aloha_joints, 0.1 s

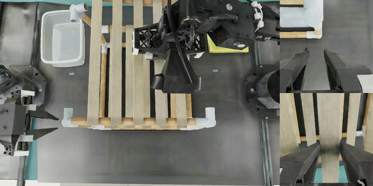R joints -4 9 -22 0 93 -95, 33 -36 299, 1 17 -98, -1 98 17, 23. L joints -55 -37 43 36 64 -65, -132 240 241, 0 -65 -76, -100 0 -1, 18. Camera -163 -1 811, 20 2 -98, 1 -100 -2
[-0.956, -0.645, 0.747, 0.632, 1.116, -1.128, 0.23, -0.076, 0.154, -0.381, 0.007, 1.622, -1.657, 0.30]

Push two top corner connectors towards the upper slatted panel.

[-0.956, -0.645, 0.747, 0.632, 1.116, -1.128, 0.22, -0.072, 0.156, -0.389, -0.002, 1.645, -1.655, 0.00]
